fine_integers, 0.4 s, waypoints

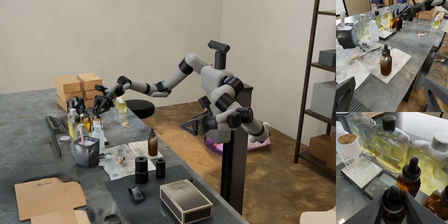R 691 -98 105, 67 60 -43, 66 -75 -1, 27. L 400 409 189, 59 -78 -22, -80 -60 0, 88. Base. Camera 1009 1699 758, -35 -87 -34, -93 37 0
69107,-9816,10500,-22200,-8338,-13995,2742,39988,40854,18916,18787,-9388,14948,8841,0,0,0

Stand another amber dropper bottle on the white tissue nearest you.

68996,-9557,11900,-22290,-8419,-13852,1480,39958,40762,18845,18747,-9402,14858,9000,0,0,3
